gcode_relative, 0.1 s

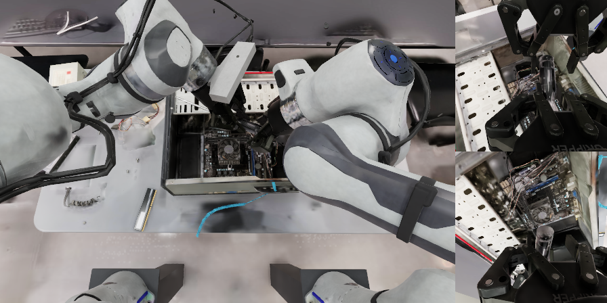R 415 -58 248, 15 34 -93, -92 39 0, 61. L 439 -24 246, -24 -57 -78, -92 39 0, 28. Camera 169 20 797, 33 -1 -94, 1 -100 1

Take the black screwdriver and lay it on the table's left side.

T1 G91 G1 X-3.3 Y-7.7 Z7.2 A0.0 B0.0 C-0.2 S60.5
T2 G91 G1 X3.9 Y11.3 Z0.0 A0.0 B0.0 C0.2 S0.0
